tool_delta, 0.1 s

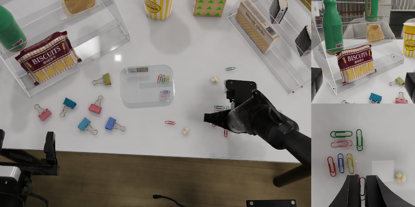R 198 808 257, 3 98 22, 99 -1 -11, 4. L -277 672 183, 5 3 100, 100 6 -5, 90. Camera 850, 0 93 36, 100 0 0

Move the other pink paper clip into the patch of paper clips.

R493503514502498496497 L500500500
